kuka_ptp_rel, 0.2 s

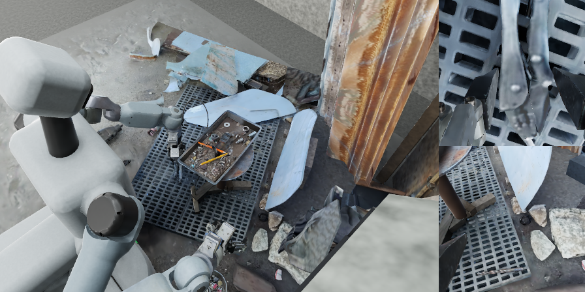R joints -121 70 70 136 28 -29 -29, 303 -329 364, 79 22 -57, 26 -97 -2, 101. L joints 25 -60 31 -54 37 -20 64, 454 219 15, -8 -13 -99, -76 65 -2, 48. Camera -64 -626 1466, 41 43 -80, 74 -67 2

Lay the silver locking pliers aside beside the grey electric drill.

L: PTP_REL {A1 -0.18, A2 1.70, A3 -0.37, A4 -3.48, A5 -1.21, A6 1.03, A7 2.11}
L: GRIP(4.3)
